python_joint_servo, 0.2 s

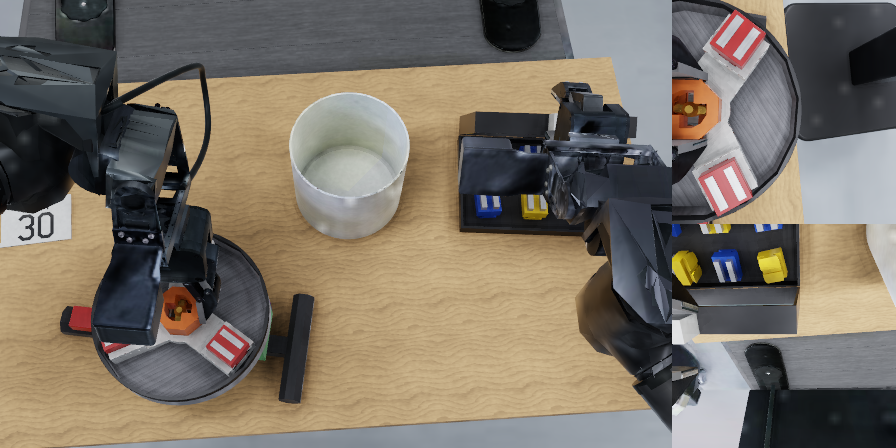R joints -8 -31 26 -104 62 35 45, 533 -285 167, 75 -8 -66, 66 -7 75, 41. L joints -66 29 -90 -70 -17 -55 -79, 363 127 132, -31 4 -95, 12 99 0, 44. Camera 121 -14 895, 39 -3 -92, -7 -100 0
right.servo_j([-0.141, -0.548, 0.461, -1.819, 1.091, 0.613, 0.789])
right.gripper.move(0.041)
left.servo_j([-1.145, 0.511, -1.573, -1.221, -0.305, -0.955, -1.381])
left.gripper.move(0.044)

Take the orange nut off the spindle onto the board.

right.servo_j([-0.216, -0.539, 0.466, -1.771, 1.079, 0.597, 0.830])
right.gripper.move(0.040)
left.servo_j([-1.145, 0.511, -1.573, -1.222, -0.305, -0.953, -1.381])
left.gripper.move(0.000)
